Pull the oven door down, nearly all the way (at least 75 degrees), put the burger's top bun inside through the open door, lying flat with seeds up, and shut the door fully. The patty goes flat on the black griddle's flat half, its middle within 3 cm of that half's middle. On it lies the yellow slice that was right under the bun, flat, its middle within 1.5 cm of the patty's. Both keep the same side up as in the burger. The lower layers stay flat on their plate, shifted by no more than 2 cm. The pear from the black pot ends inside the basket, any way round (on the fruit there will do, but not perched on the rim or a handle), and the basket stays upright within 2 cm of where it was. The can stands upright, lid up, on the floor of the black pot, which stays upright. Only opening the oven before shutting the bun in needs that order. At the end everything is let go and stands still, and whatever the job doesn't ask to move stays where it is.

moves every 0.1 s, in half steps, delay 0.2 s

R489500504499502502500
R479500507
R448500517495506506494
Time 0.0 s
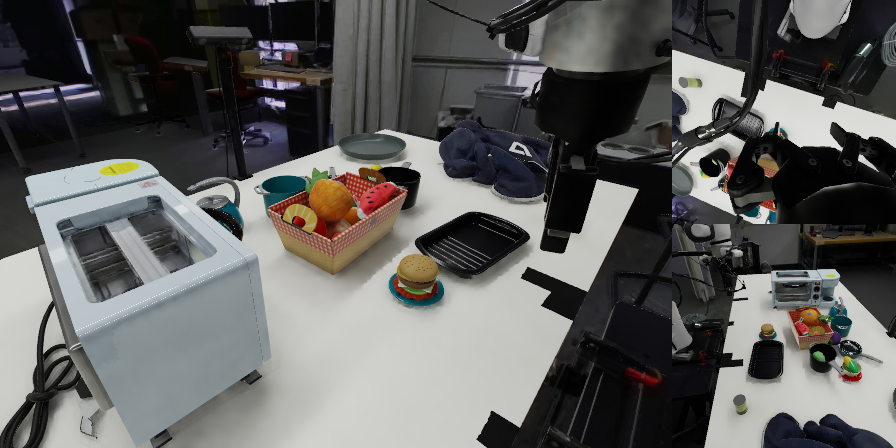C531 R559556331514599510454515412088e649456265

R418498529490510510494
R379498542484514513489
R352500553479518517494
R333504564476520517488
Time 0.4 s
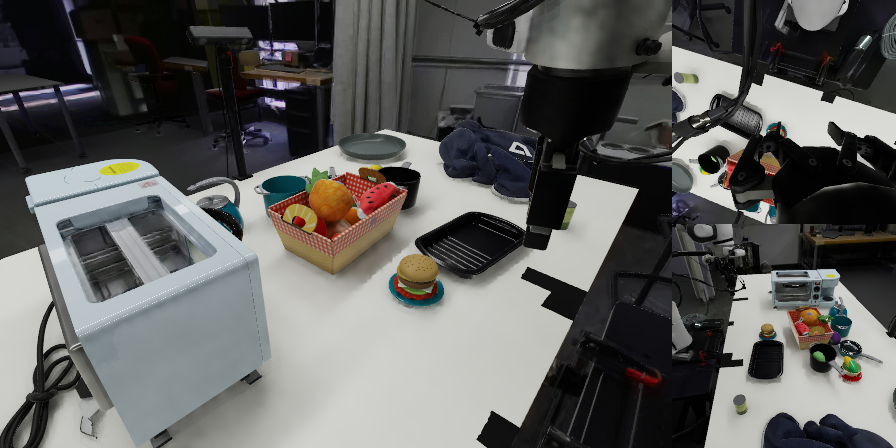C531 R554555333510599509453513413081e645454268

R324506569475522516493
R318508570475522516487
R316508570475522516493
R316508570475522518488
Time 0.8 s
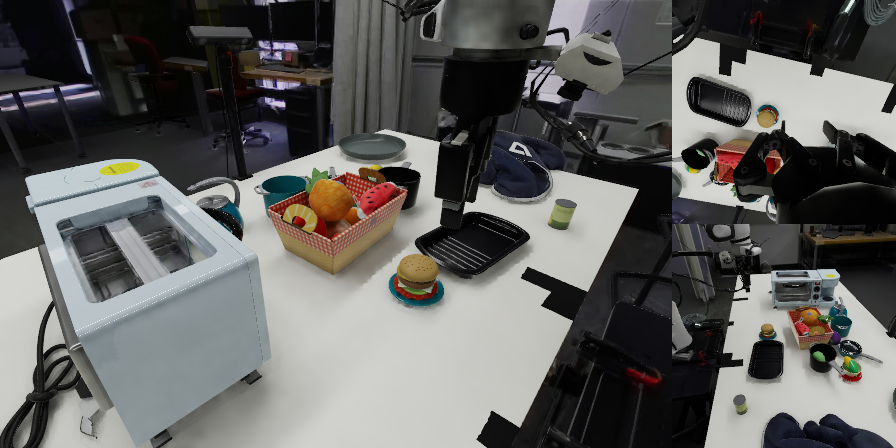C531 R533555340501600500446500416068e629448281

R316506570475522518493
R314504571477520520488
R314502571478520518493
R317500571478520518488
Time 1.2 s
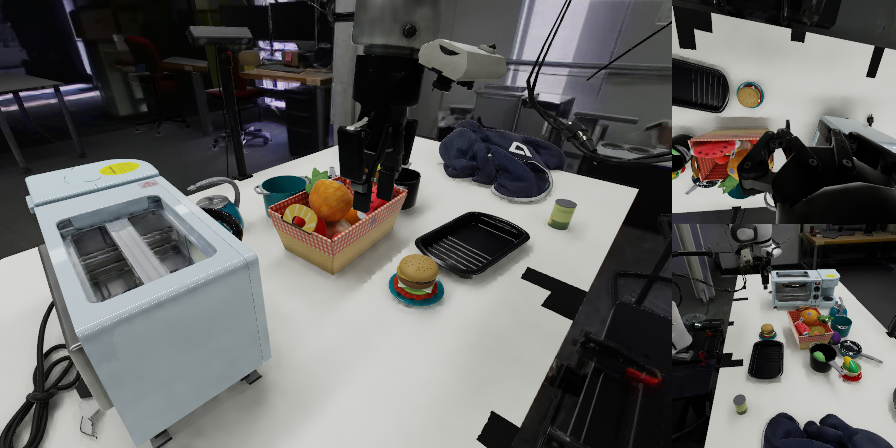C531 R508555349491599489438486423053e610448296

R318500570478520518493
R340500562479518517491
R359500554482516513500
R393498540484512510495
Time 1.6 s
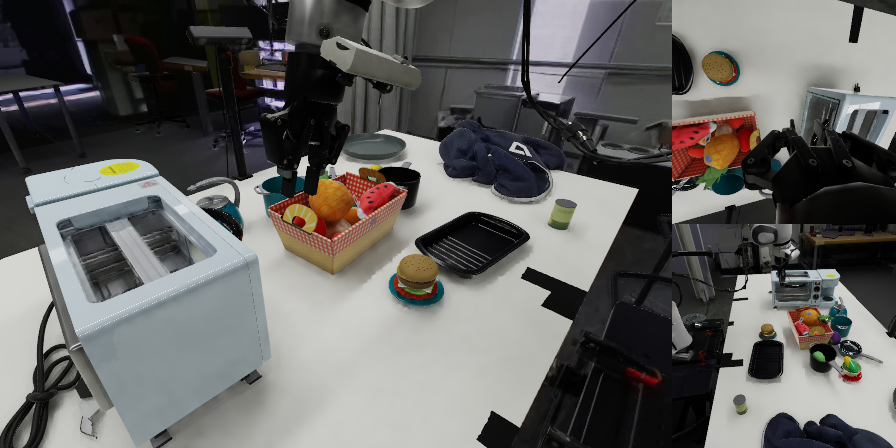C531 R484555358480596481434473430040e594454308

R419494527487508507500
R446492516489506504500
R465488508490504502500
R478488502492502501500
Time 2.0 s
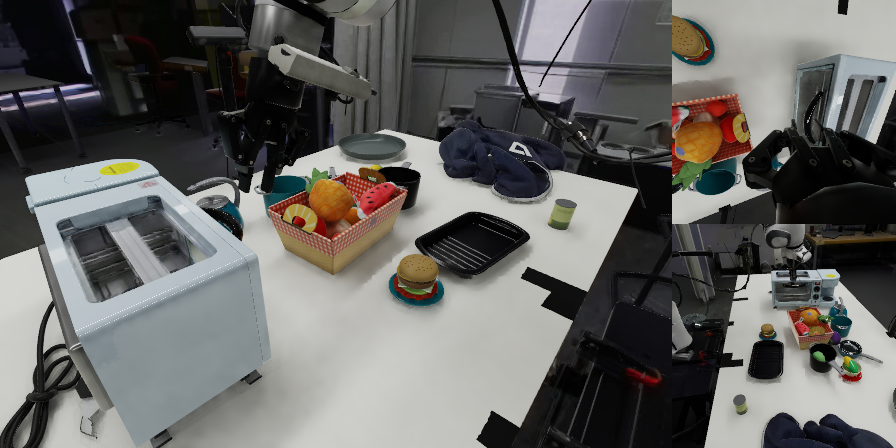C531 R469557364473594478432466435036e584460315

R486488499493502499500
R490488497493502499500
R493490497493502499500
R494490495493502499500
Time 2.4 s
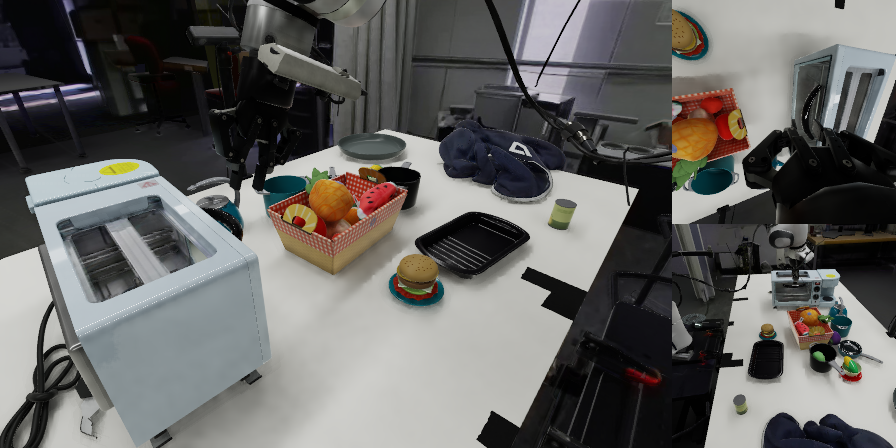C531 R467557365473593477432464436036e582462317

R494492498
R496496499
hold
hold
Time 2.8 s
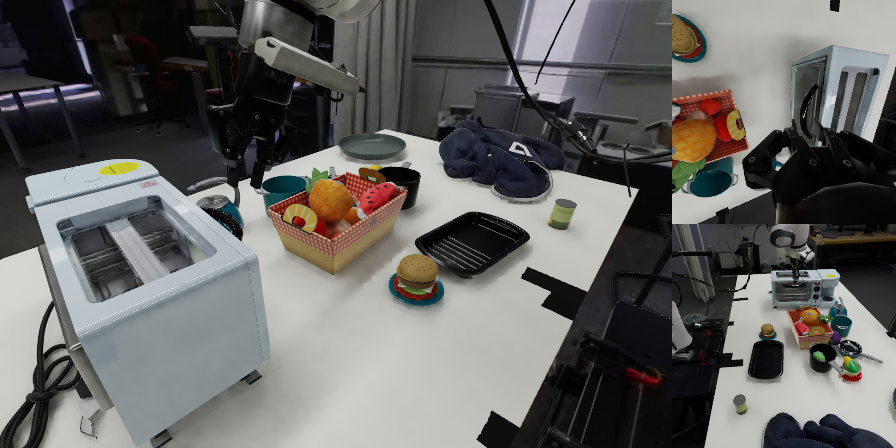C531 R466555365473593475431463438036e582462318

hold
hold
hold
hold
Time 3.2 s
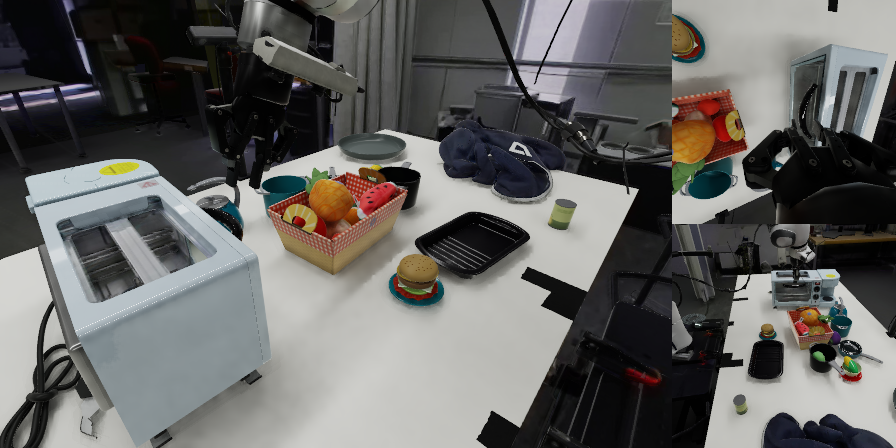C531 R466556365473593474431462438036e581463318

R495508496
R491516492
R479536488
R467554484
R462556487
R461552491
R467536496505502504500
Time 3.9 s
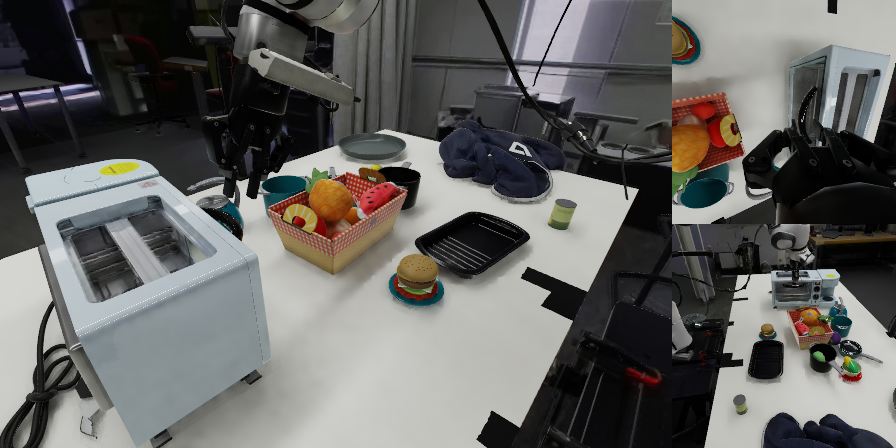C531 R464560362474593473431462438036e580464319

R476522501505502504500
R482510503505502504500
R486502504506502502500
R486508504506502502500
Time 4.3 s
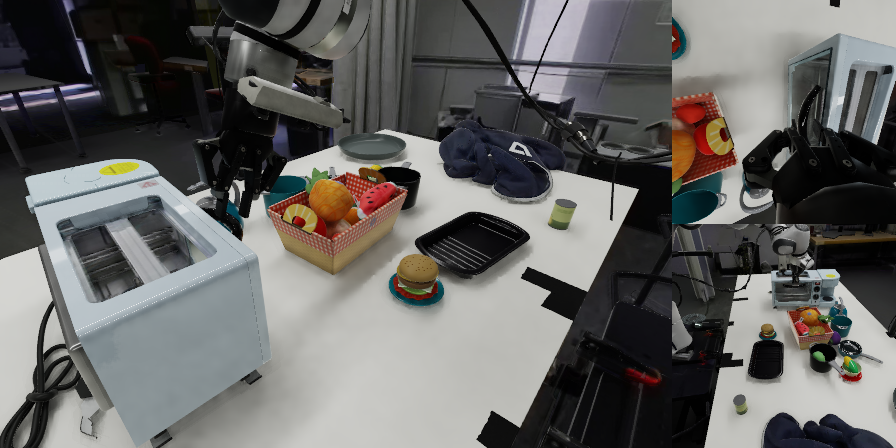C531 R461566361474592472431462438036e577467320

R488516503506502502500
R488524503506502502500
R488530503506502502500
R488528503506502502500
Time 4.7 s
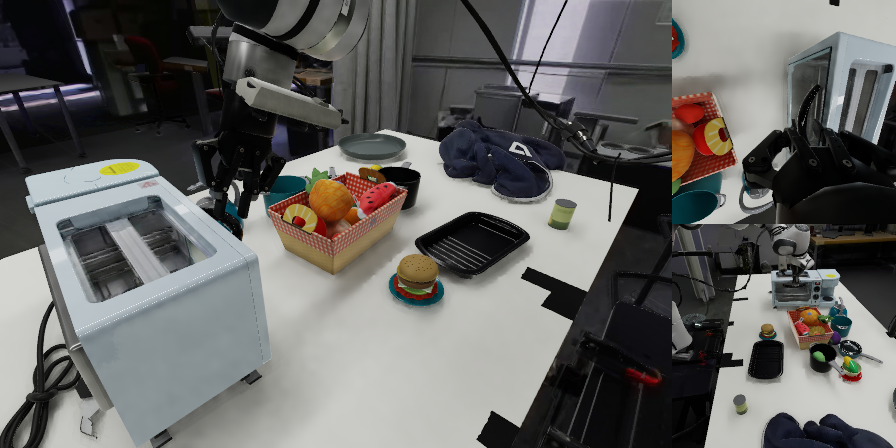C531 R461566361474592472431462439036e576467320

R490522502506502502500
R490514502506502505500
R492508504506502505500
R499508507505500504500
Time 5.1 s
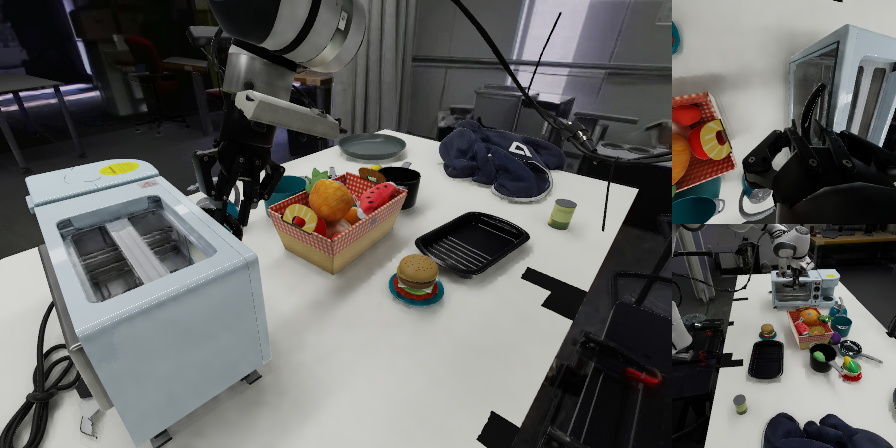C531 R460569361474593472430462439036e575469321

R507510511506500502500
R518516519506500502493
R529520531506500502493
R532522533506500502494
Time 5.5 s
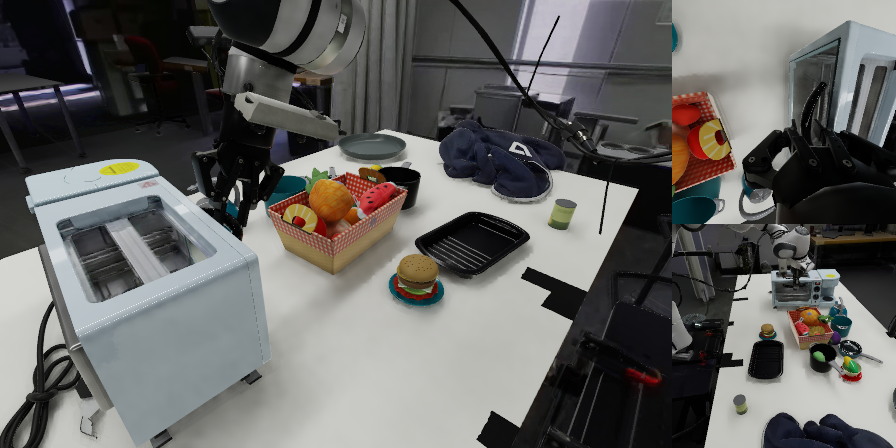C531 R460570361473592473430462439035e575469321

R532520531507498503500
R525516523506498505500
R519512515506496505500
R517498508506496505500
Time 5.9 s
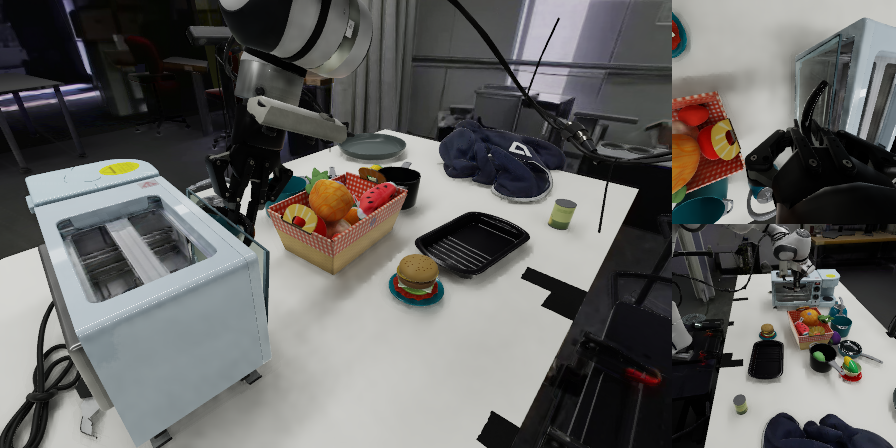C531 R463572365474593473429462440028e576469322

R516486505507496503500
R523460500507498503500
R531436497507498503500
R544432477509498505500
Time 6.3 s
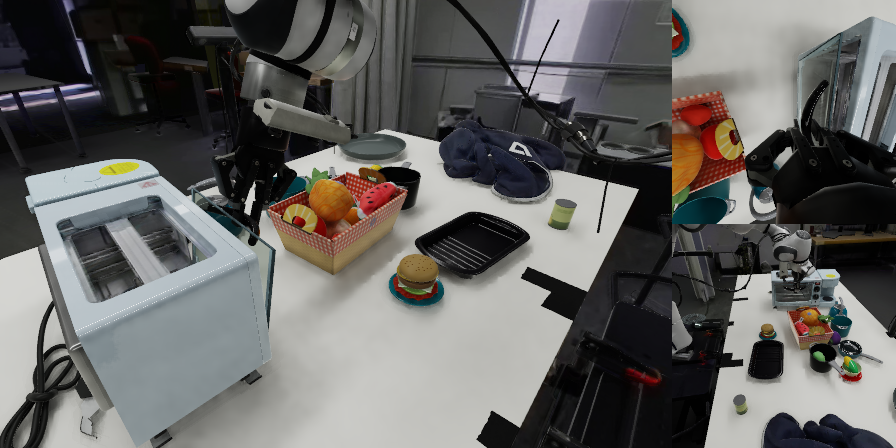C531 R464572366473592473430462440028e577468322

R556436455509500505500
R569454424512502507509
R573470400517506511509
R571482393520508513512
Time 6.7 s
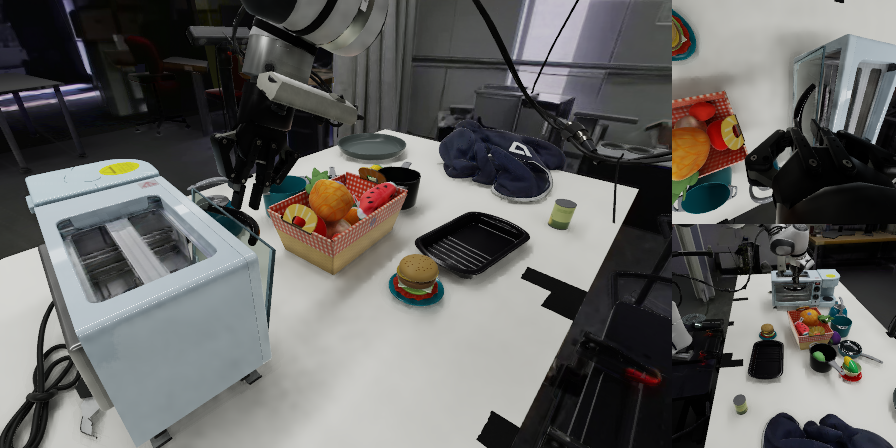C531 R466563364471592474431461439029e581464319

R574488392521508512505
R569490417518508509507
R562490442515506507500
R549492468512506507500
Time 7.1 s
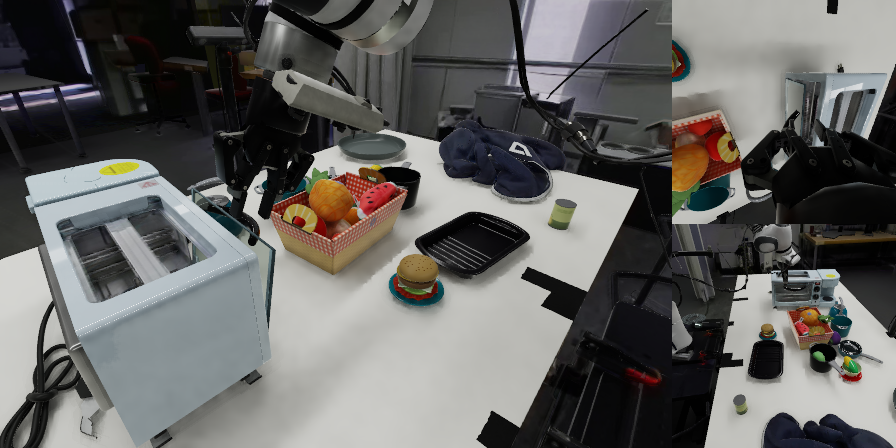C531 R471560349466592480431461439042e590456309

R538494482511504506500
R528496491509504505500
R521498493507502503500
R515498497506502502500
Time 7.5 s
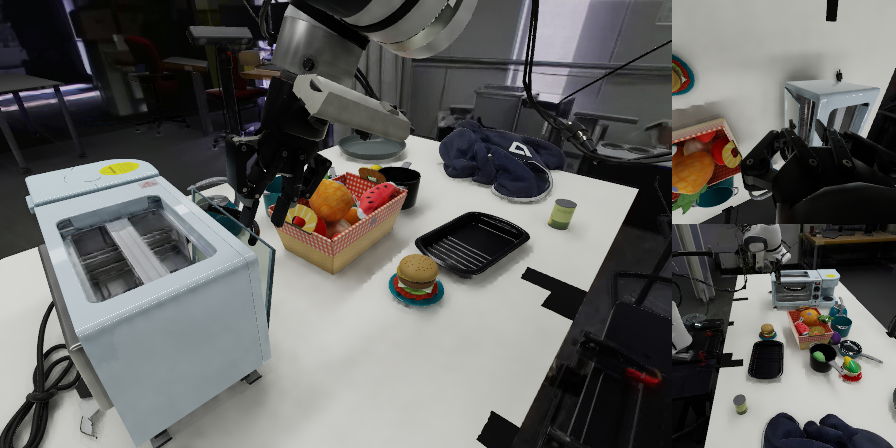C531 R476559344464592484431462439044e596452303

R512498497505502504500
R512496497505502504500
R512498497506502502500
R512496497506500502500
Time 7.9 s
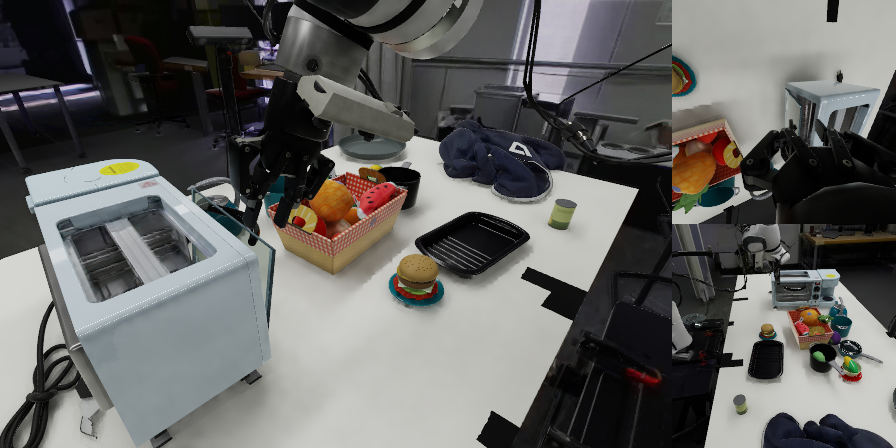C531 R477559343464592484431462439044e596452303

R511496496
R508496499
R505498504
R503500505
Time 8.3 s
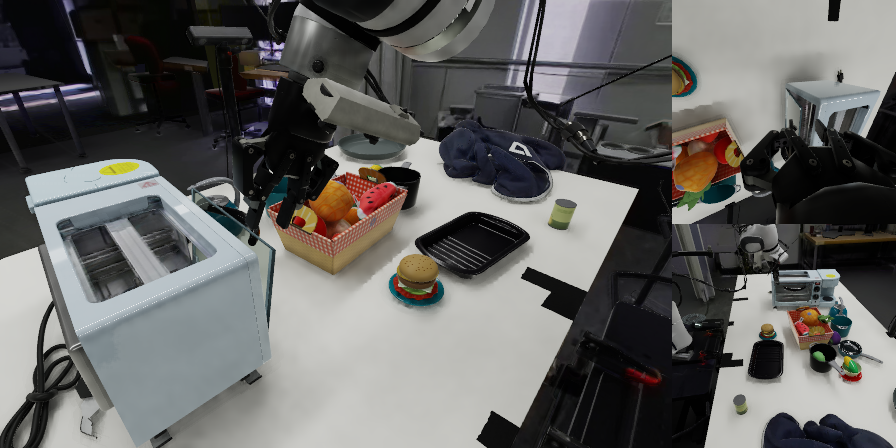C531 R478559342462592486431462438044e598451301

R499502504
R497504503
R496504502
R496504502
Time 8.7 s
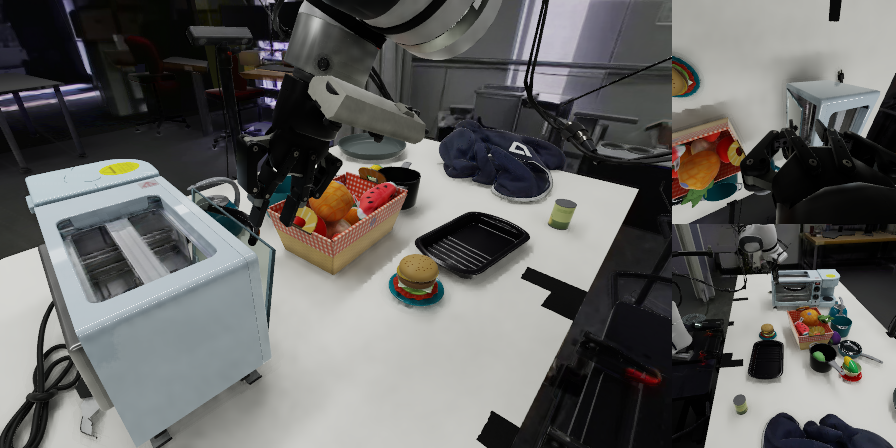C531 R479559343462592487431463438044e599451301

R496504502
R496504502
R496504502
R496504502
R496502502
R496502502
R496500502
R496500502
R496498502
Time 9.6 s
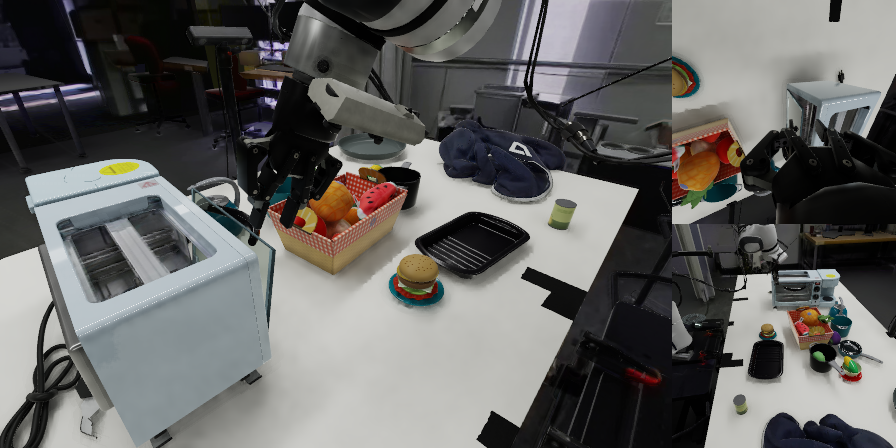C531 R479559343462592487431463438044e599451301

R497498503
hold
hold
hold
hold
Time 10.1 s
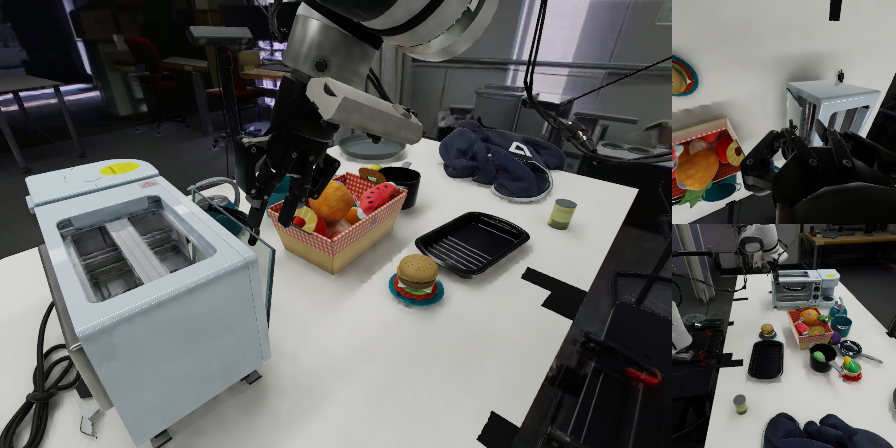C531 R478559343462592487431463438044e598451301

hold
R500510497
R498520496
R495538493
R492554494
R495556493
R498552493
R498536493
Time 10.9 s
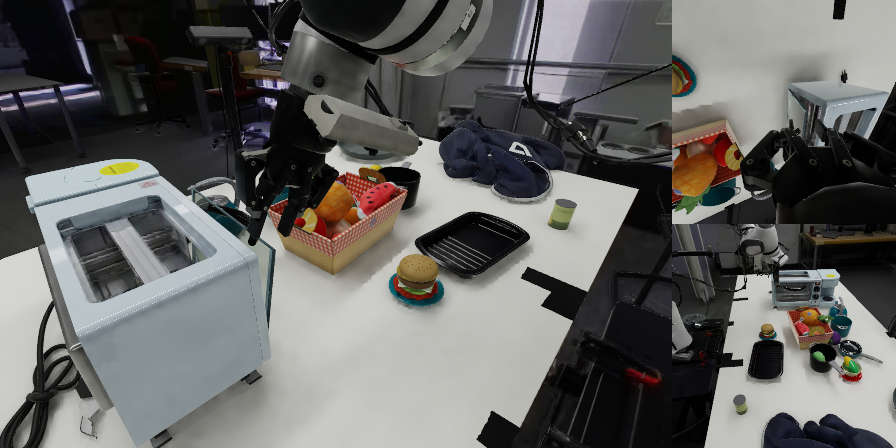C531 R478564343463592487431463438044e596452303

R499522492
R500508490
R500500490
R508502496497504507492
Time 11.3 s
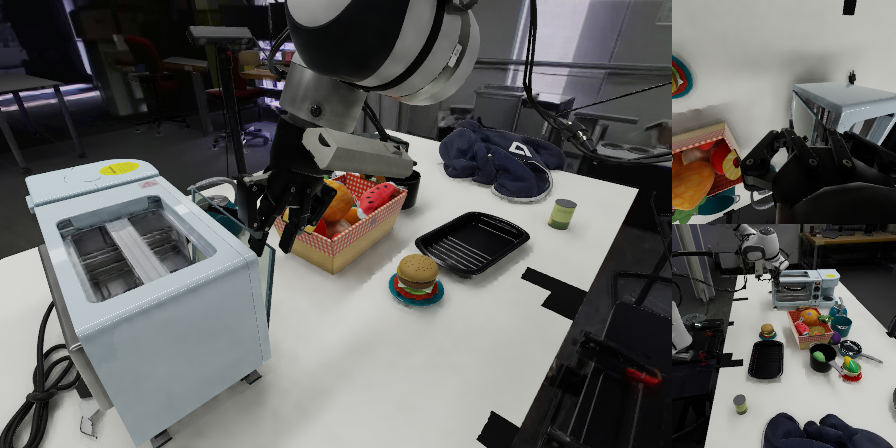C531 R477570344464593487431465437044e592453305

R516506503492504509492
R539520521490502512485
R561534542487502516491
R579554558486504517493
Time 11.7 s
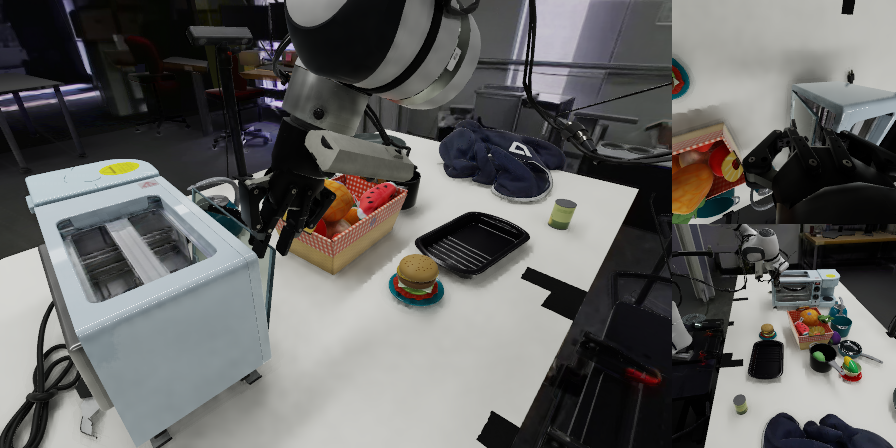C531 R478571344462591486432462438035e592454305

R585570563485504519500
R577586557483502517500
R566598545483502517500
R549602529483500517500
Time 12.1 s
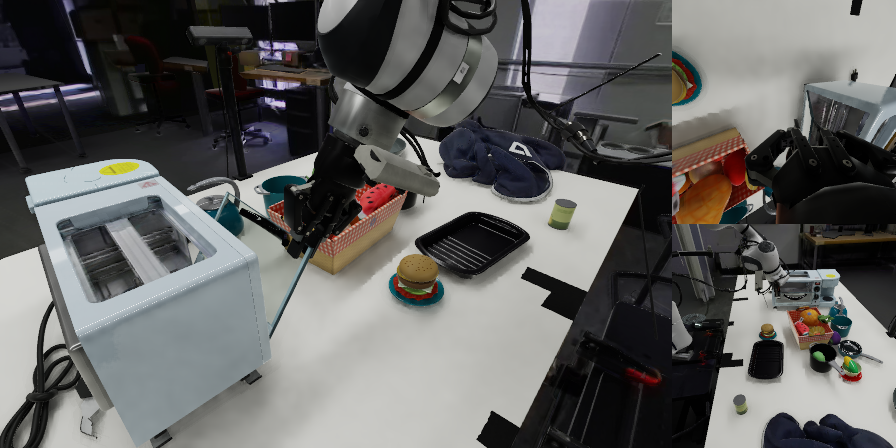C531 R488578353455587480435452441027e593454309

R533600519483500517500
R517578508485500516500
R502556501486500514500
R490528497490502512500
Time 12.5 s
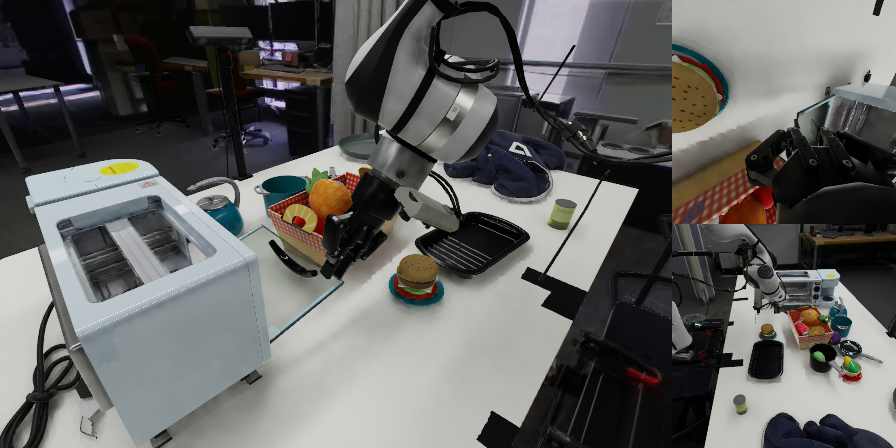C531 R498595360449582475438445444027e589459318

R485510496492502509500
R485496493494502508500
R486490492494502508500
R489488491494502508500
